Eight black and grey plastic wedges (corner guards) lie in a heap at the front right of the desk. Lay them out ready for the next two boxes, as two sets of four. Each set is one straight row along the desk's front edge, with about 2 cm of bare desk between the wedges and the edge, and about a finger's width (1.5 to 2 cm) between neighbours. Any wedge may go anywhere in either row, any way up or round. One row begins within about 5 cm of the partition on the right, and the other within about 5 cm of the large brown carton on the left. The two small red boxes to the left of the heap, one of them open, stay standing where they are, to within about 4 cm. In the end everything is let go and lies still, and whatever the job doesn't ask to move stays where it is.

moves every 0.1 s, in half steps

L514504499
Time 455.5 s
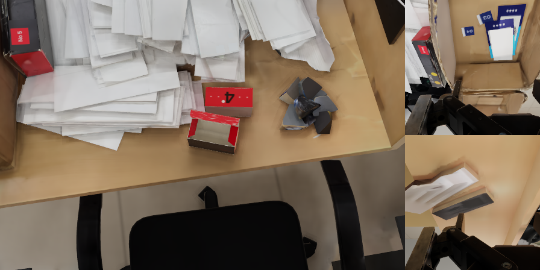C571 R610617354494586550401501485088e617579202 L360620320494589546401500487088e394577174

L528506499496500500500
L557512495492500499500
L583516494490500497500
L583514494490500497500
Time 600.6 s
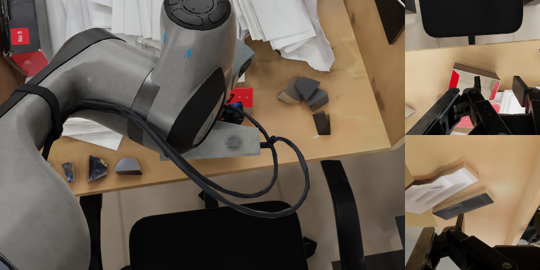C571 R610617354494586550401501485088e617579202 L490684309495600492400495492042e433568224

L574502541516496505494
L563502538512496503500
L567504538512496503500
L573504539514496503500e561560496
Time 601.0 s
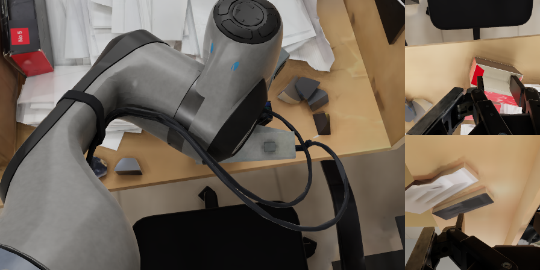C571 R610617354494586550401501485088e617579202 L501684311494600498401494492039e440573223

L584504542514496503500e564566500
L569504541512496503500
L572510543514496503500
L576514545514496501500
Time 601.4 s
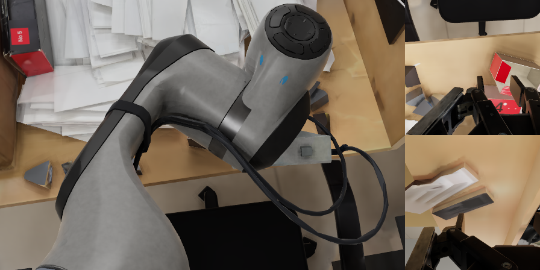C571 R610617354494586550401501485088e617579202 L513685313493600504401493491039e447581222

L586514546516496501500
L572508543512496501500
L574514545512496501500
L576520545512496499500
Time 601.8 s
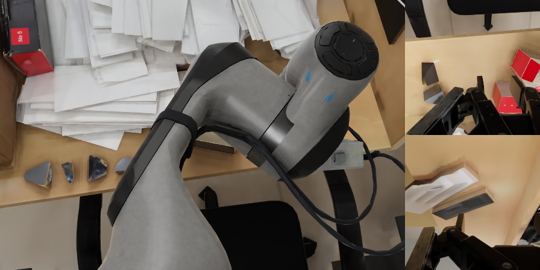C571 R610617354494586550401501485088e617579202 L523688314491599510401492491039e452588223

L584526548514496499500
L570520545512496499500
L574522547512496499500
L574520547512496497500
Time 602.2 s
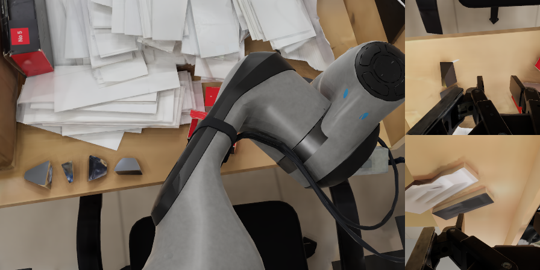C571 R610617354494586550401501485088e617579202 L534694317490598516401492490039e458598225

L576516545512496497500
L564508544510496497500
L556502541510498497500
L548496541508498497500
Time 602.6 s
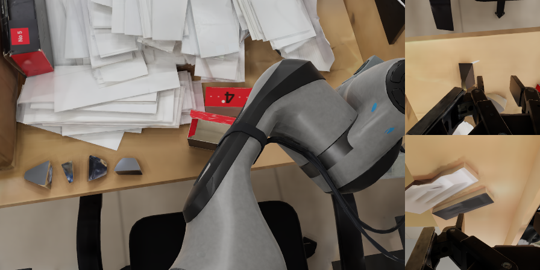C571 R610617354494586550401501485088e617579202 L543699318489597520401491490039e462606229

L542492540507496495500
L539488538507496495500
L532484539505496494500
L529482537505496494500
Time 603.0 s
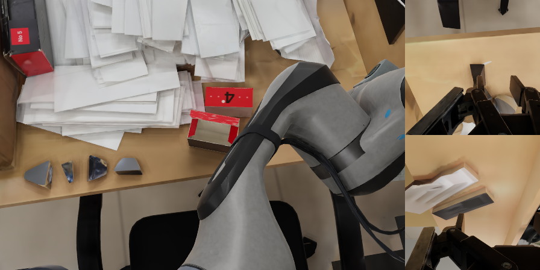C571 R610617354494586550401501485088e617579202 L547702319489597522401491490039e463610231

L527480537505496494500e506522527
L527480537505496494500
L527480537507496495500
L523478538507496495500
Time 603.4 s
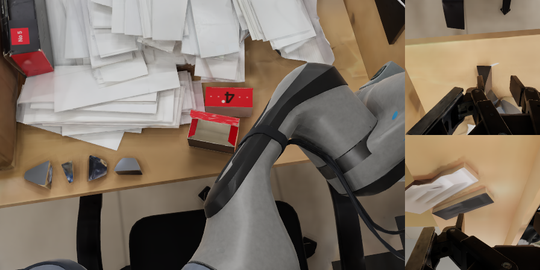C571 R610617354494586550401501485088e617579202 L550704319489597523401492489039e464613232

L517474538505496494500
L511470537505496494500
L509466537505496494500
L507464535505496494500
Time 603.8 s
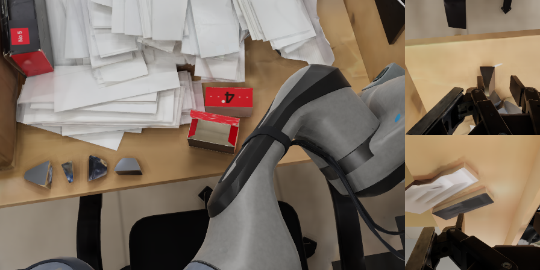C571 R610617354494586550401501485088e617579202 L551704320489597523401492489039e465614233

L507466535503496494500
L505470531
L504482520
L503492508
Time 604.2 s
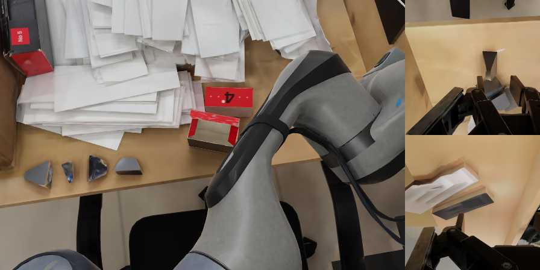C571 R610617354494586550401501485088e617579202 L551700324491597524401494487039e464614235

hold
L501502494
L501502494
L498504496
L498502496
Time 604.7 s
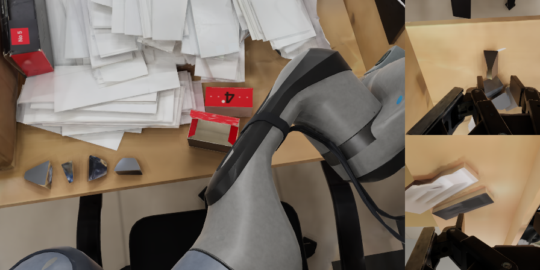C571 R610617354494586550401501485088e617579202 L552700324491597524401494487039e464614235

L498502496
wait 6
L494490503500504502500
L493480507500508502500
L487454513498520504500
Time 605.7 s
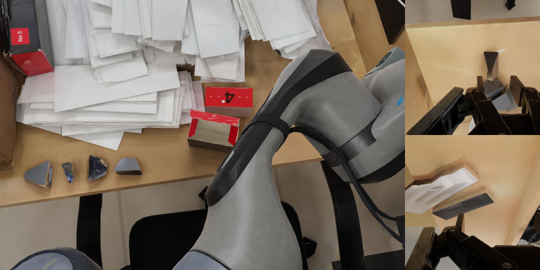C571 R610617354494586550401501485088e617579202 L552700324491597524401494489039e464614235

L480428518493530505500
L472410523489540507508
L461402527487546509508
L457422530485552509511
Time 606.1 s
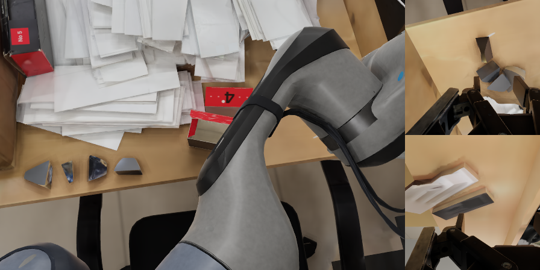C571 R610617354494586550401501485088e617579202 L550689328493597523401491508047e463609236

L455446532485554509500
L457478530485554509505
L462500525487554509500
L466518523487556509500
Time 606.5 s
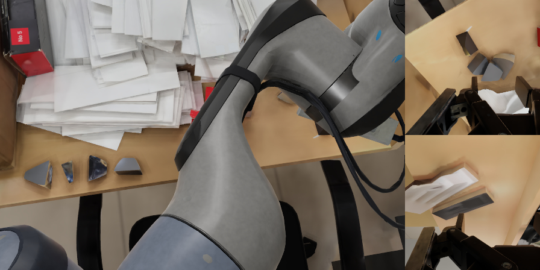C571 R610617354494586550401501485088e617579202 L544686332494598518406489533052e461603239

L472528525489556507500
L471538527489558505500
L473540530490554503500
L480526522492542501500
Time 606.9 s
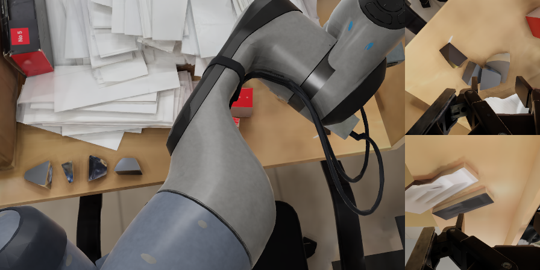C571 R610617354494586550401501485088e617579202 L539693336495599514419488557052e460603243

L484520519494536499500e494492518
L491512513494532499500e495492516
L495512510494530499500
L499510506494524497500
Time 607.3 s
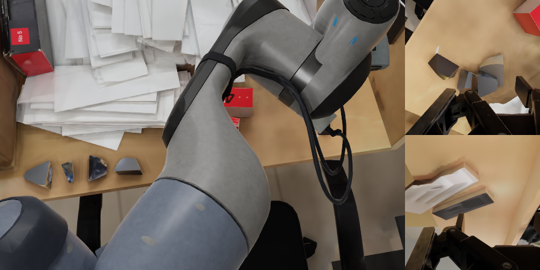C571 R610617354494586550401501485088e617579202 L536696338494599513428487568052e460604245

L501510508494522495500
L501510510494520495500
L501510510494520495500
L503508510494518495500
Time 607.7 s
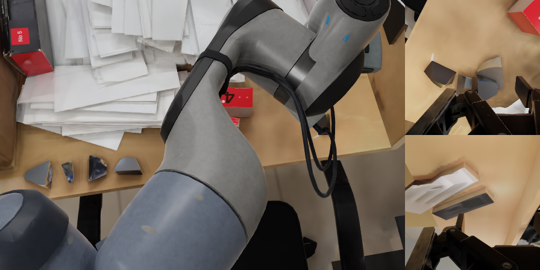C571 R610617354494586550401501485088e617579202 L535699339494599511433488573052e460604246

L505506509496516496500
L505506509496516496500
L509502507497514494500
L510500505497510494500
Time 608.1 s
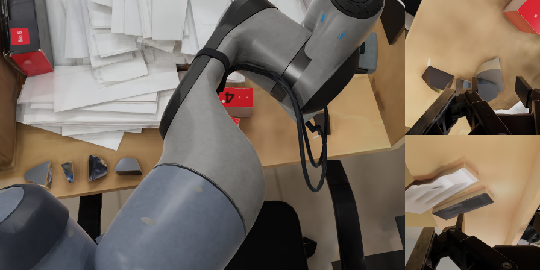C571 R610617354494586550401501485088e617579202 L534700340495599510437489577052e460604247

L510498505499508494500
L510496503499506494500
L512494501499506494500
L510494501498506496500
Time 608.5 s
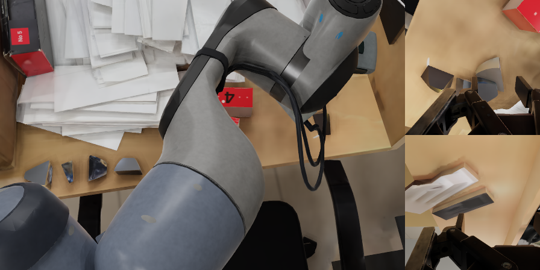C571 R610617354494586550401501485088e617579202 L534701341495599511438489578052e460604247

L508494501498504496500
L506494501
L504494500
L502494498
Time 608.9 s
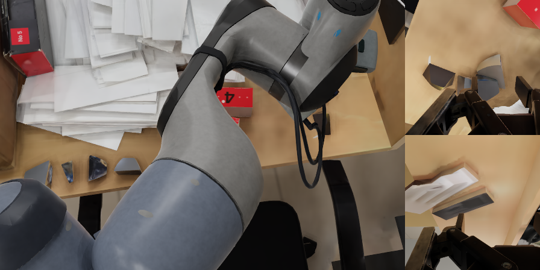C571 R610617354494586550401501485088e617579202 L535700341497599510439490579052e460604248

hold
hold
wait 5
L498508502
L498514502
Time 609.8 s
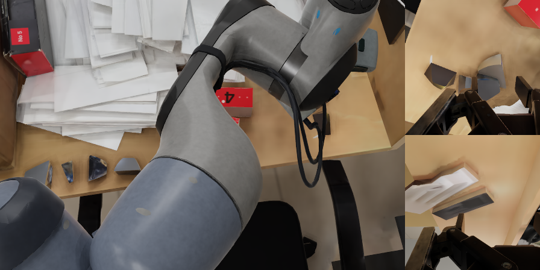C571 R610617354494586550401501485088e617579202 L535700341498600509439491579052e460603248

L497532506502500498500
L497546508
L499542510
L501544512502498498500
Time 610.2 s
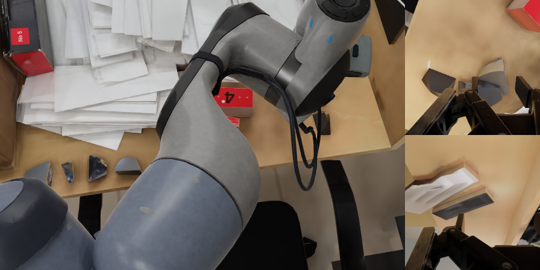C571 R610617354494586550401501485088e617579202 L535704340498600509439492579052e460604248

L503540514
L505532513
L505530513
L507530513
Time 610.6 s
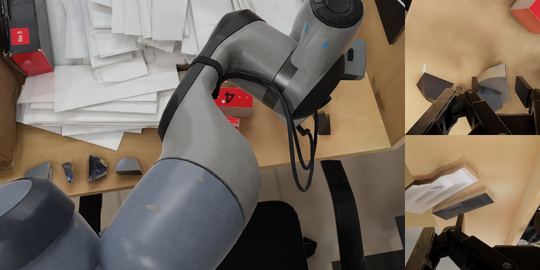C571 R610617354494586550401501485088e617579202 L534708341498600509438492578052e460606249

L507526513
L509526513
L509526513
L509524513
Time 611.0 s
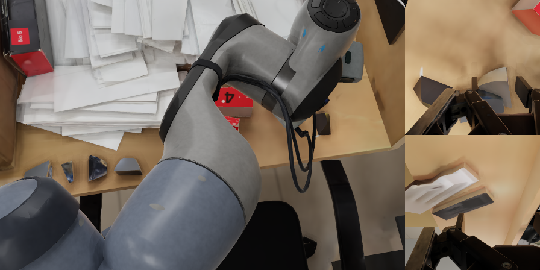C571 R610617354494586550401501485088e617579202 L534711341498600509438492578052e461607249

L511522513
L511522513
L511520513
L511518513
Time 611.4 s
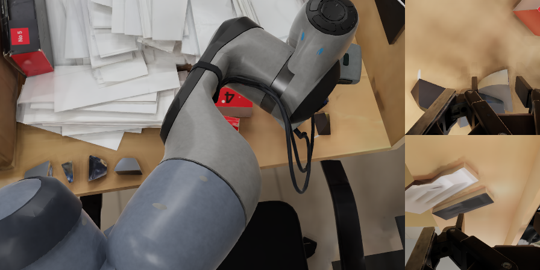C571 R610617354494586550401501485088e617579202 L533713341498600509437492578052e461607249

L513514513
L513512513
L513510513
L513510513
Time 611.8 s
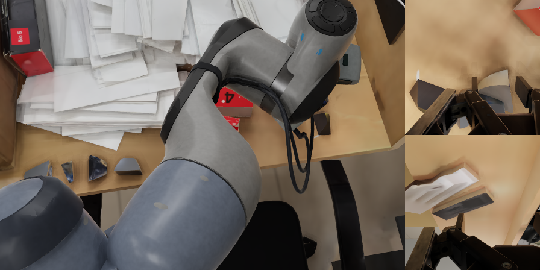C571 R610617354494586550401501485088e617579202 L534713341498600509438492578052e461608249

L511510511
L509508509
L505504507
L504500502
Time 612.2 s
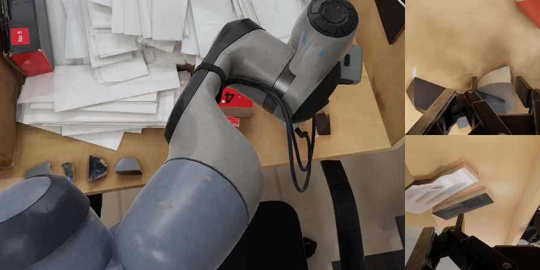C571 R610617354494586550401501485088e617579202 L535715342499599510438491578052e462610250

hold
L498496500
L496496500
L496496500
L496496500
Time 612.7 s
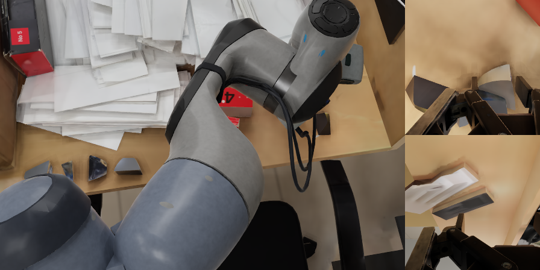C571 R610617354494586550401501485088e617579202 L535715343499599511438491578052e462611250

L496496498
L496498496
L498498496
L498498496
L498498496
L498498496
L498498496
L498498496
L498498496
L498498496
L498498496
L498498496
L498498496500500500460
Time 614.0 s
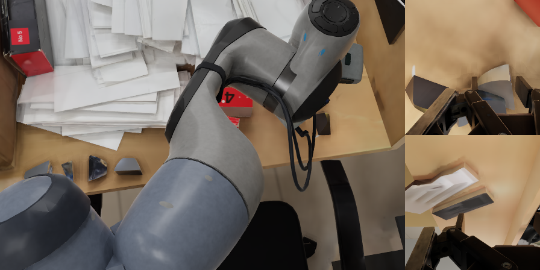C571 R610617354494586550401501485088e617579202 L535715343499599510438491578052e462611250

L498496498500500500460
L498498498500500500460
L496500498500500500465
L496502498500500500465
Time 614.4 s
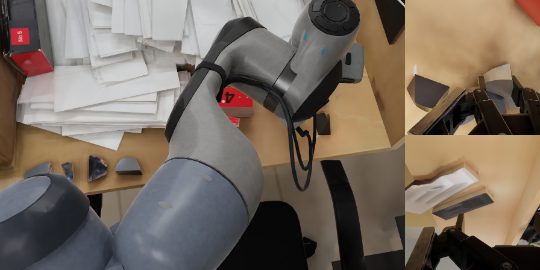C571 R610617354494586550401501485088e617579202 L535714343499599510438491578035e462610250

L496502500500500500465
L498500500
hold
hold
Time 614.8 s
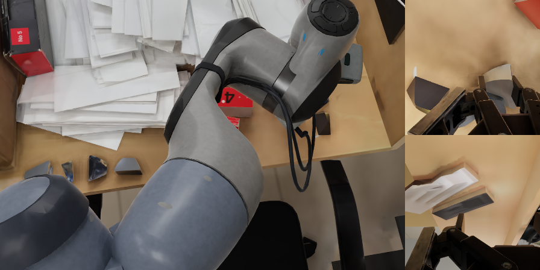C571 R610617354494586550401501485088e617579202 L535714342499599510438491578035e462610250

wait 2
L502494502
L502488502
L504470500
L504456496
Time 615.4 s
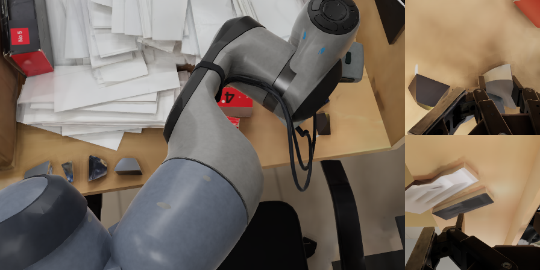C571 R610617354494586550401501485088e617579202 L535713342499599510438492578035e461609250

L517436486500514498490
L531424473498528500490
L544416460498540500490
L550414455498548500490
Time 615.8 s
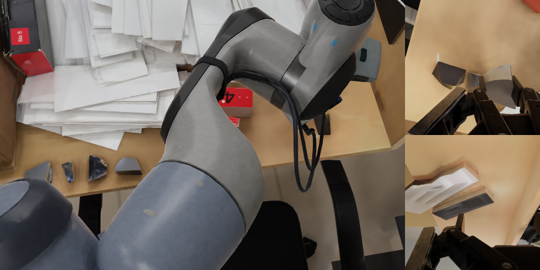C571 R610617354494586550401501485088e617579202 L541702338504599510448494585035e460604248

L558414455498552500490
L562416456498556500490
L564424460498556500490
L566430464498556500490
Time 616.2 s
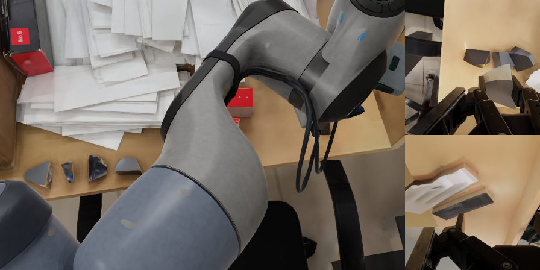C571 R610617354494586550401501485088e617579202 L550690330508599506471496596035e458599246

L565458466498556500490
L567484470500556500490
L556528481500546500490
L547562492502536500490
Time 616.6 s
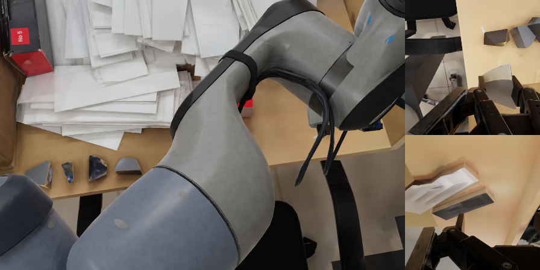C571 R610617354494586550401501485088e617579202 L559687322512599502496499600035e458600248

L540588502504528500490
L533572515506520501490
L533574517506516499490
L535568517504514498490
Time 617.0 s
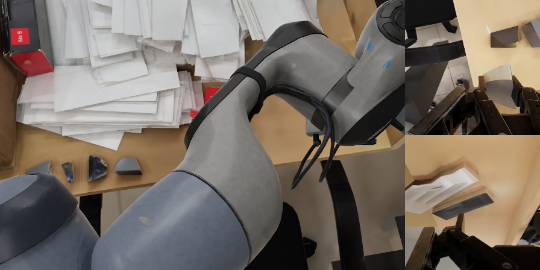C571 R610617354494586550401501485088e617579202 L561698320510599501505498600035e460605249

L535564515504514496490e516568524
L533554515502512496490e514562521
L531548517502510496490
L528542521504506496490
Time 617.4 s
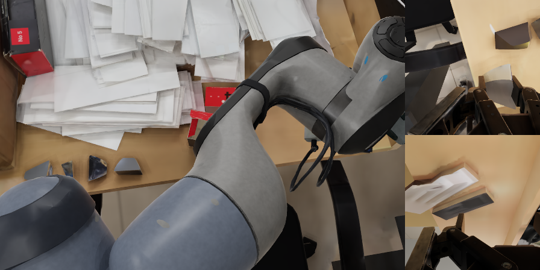C571 R610617354494586550401501485088e617579202 L562706319510599500509499600035e462610249

L526530521504504496490
L524528522504504496490
L522524520502504496490
L522524520
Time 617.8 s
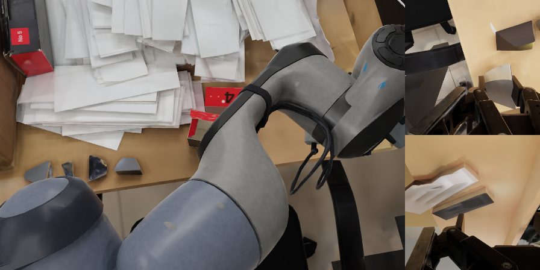C571 R610617354494586550401501485088e617579202 L563710319510599501510498600035e463613250

L522520520
L522522520
L522524520
L522522518
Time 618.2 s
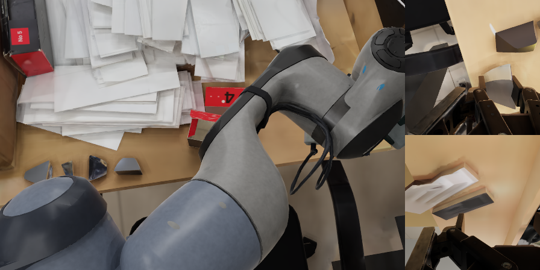C571 R610617354494586550401501485088e617579202 L563712319510599501510498600035e463615250

L522520518
L523516516
L523512516
L523510516
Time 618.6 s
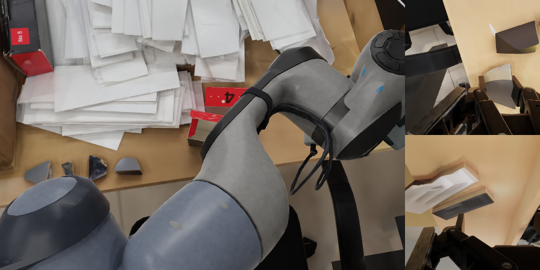C571 R610617354494586550401501485088e617579202 L563713320510599501510498599035e463616251

L521508516
L521508516
L521508516
L521506514
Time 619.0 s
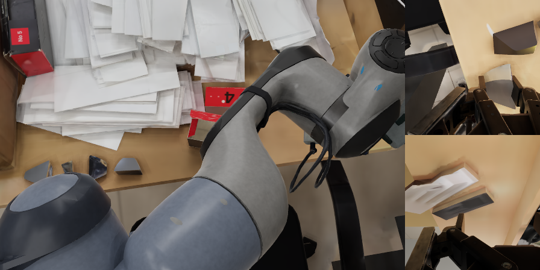C571 R610617354494586550401501485088e617579202 L564714321511599501510498599035e463618252

L519502510
L516498501
L513498495
L511498493
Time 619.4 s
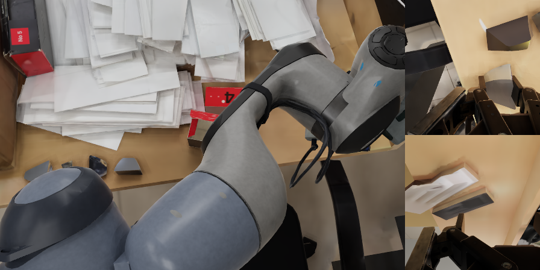C571 R610617354494586550401501485088e617579202 L565715322512599501510497599035e463619254

L507498495
L502496496
hold
hold
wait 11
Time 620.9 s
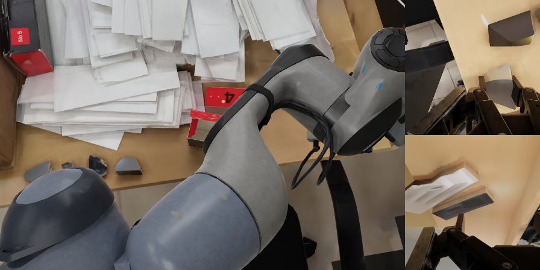C571 R610617354494586550401501485088e617579202 L566715322512599502511497599035e463620254

L498498500500500500524
L498498500500500500524
L498500500500500500524
L498500500500500500517
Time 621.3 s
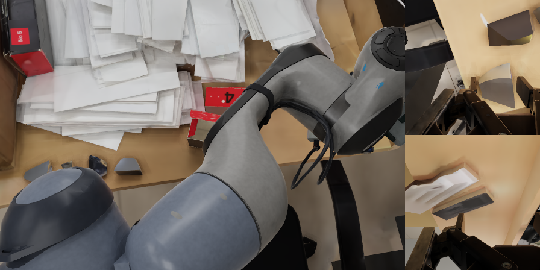C571 R610617354494586550401501485088e617579202 L566714322513599502511497599057e463620254

L496500500500500500505
hold
hold
hold
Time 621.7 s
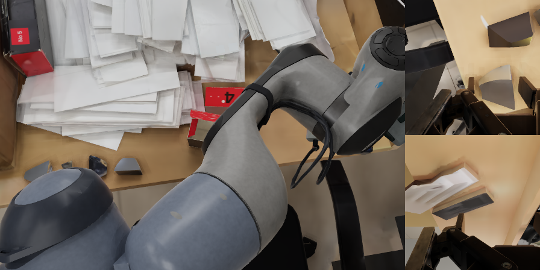C571 R610617354494586550401501485088e617579202 L566714322512599501511497599059e463619253

hold
hold
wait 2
L500494500
L500486500
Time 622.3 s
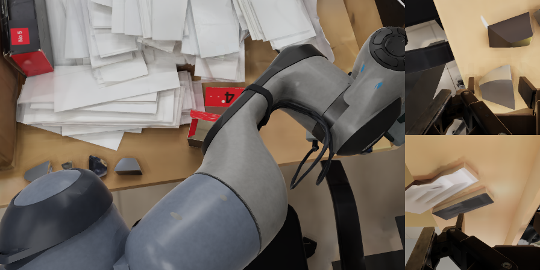C571 R610617354494586550401501485088e617579202 L566714322513599502511497599059e463619253

L496468500
L492452499
L484452499498486502500
L478456498496472502500
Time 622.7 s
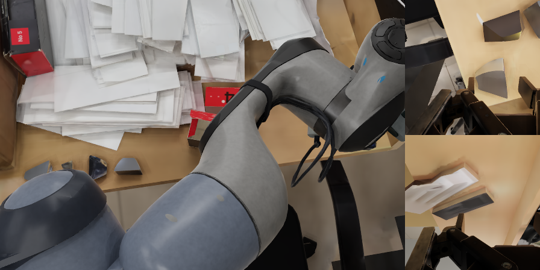C571 R610617354494586550401501485088e617579202 L566708323514599503509496600059e463615252

L472470497494456501495
L470480495492448501495
L468486495492444501492
L470488497492442501500
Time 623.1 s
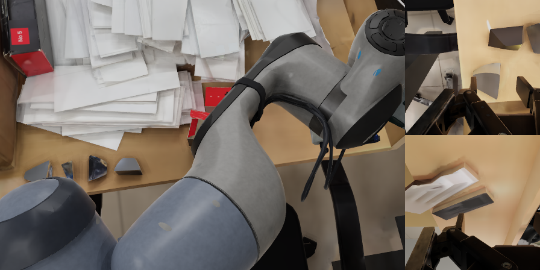C571 R610617354494586550401501485088e617579202 L562704323514599503485499599053e462610249

L470488499494440501495
L472488501494440499500
L472490501494440499495
L472490499494440499500
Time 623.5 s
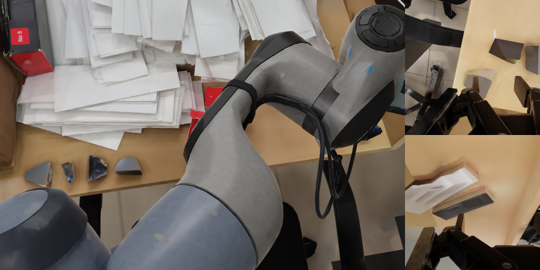C571 R610617354494586550401501485088e617579202 L558702324513599504458502591048e462607246

L472490499494440499494
L474490500494440499500
L478492500496440500500
L482494500496442502500
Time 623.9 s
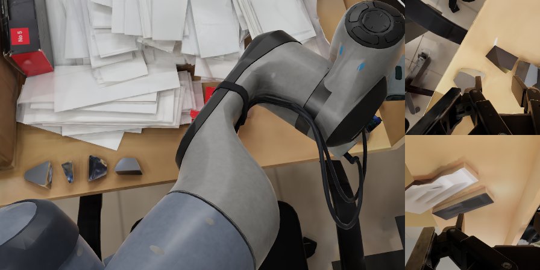C571 R610617354494586550401501485088e617579202 L554700325512599505434505575043e461605243

L486498499498442502500
L490502497498442504500e508516477
L490504497497440506500e510522479
L490506499499440508500
